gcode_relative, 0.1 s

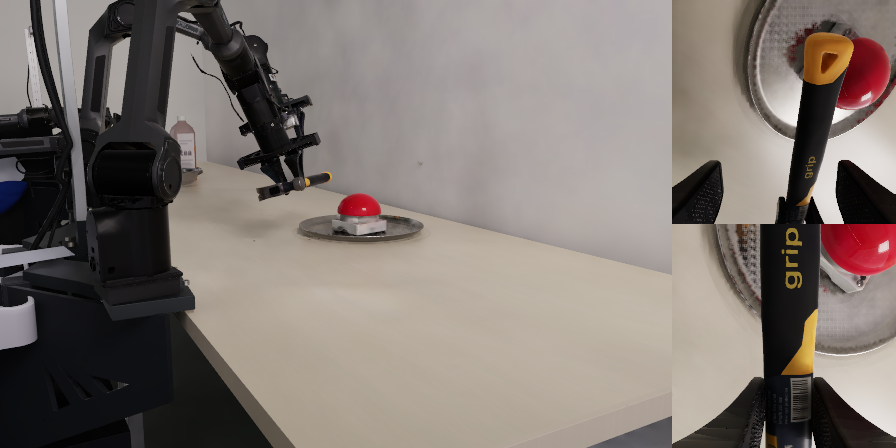R 328 -14 110, 42 1 -91, 67 -68 30, 25. L 372 122 176, 18 -42 -89, 73 -55 41, 61. Camera -111 -1047 240, 45 88 -18, 89 -46 0

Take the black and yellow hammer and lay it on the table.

T1 G91 G1 X-3.1 Y6.9 Z1.2 A-1.1 B-0.4 C2.6 S0.0
T2 G91 G1 X-3.4 Y3.3 Z-0.4 A-0.7 B1.0 C1.0 S62.3
